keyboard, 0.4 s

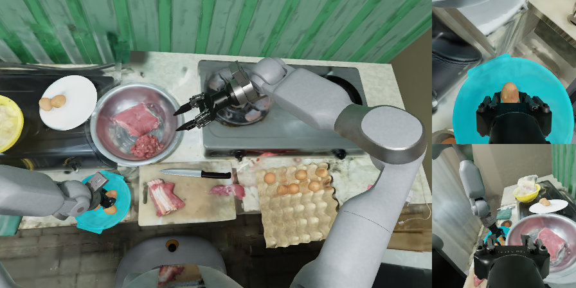R 7 759 336, -82 48 -30, -16 31 94, 59. L -227 1113 166, 16 97 18, 76 0 -65, 41. Camera 1137, 15 93 33, 99 -16 0

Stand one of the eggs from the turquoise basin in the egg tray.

R> x1 L> r4 x8
